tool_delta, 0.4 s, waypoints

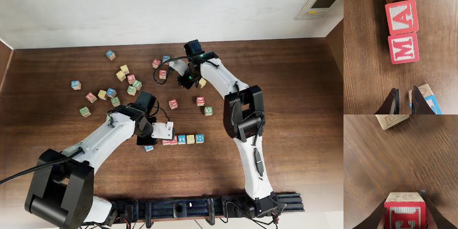R 44 775 463, -35 91 20, 52 1 86, 30. L -68 733 185, 27 96 0, 0 0 -100, 15. Camera 794, 0 93 36, 100 0 0

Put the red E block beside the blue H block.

R520499454499500500488 L500500500500500500499
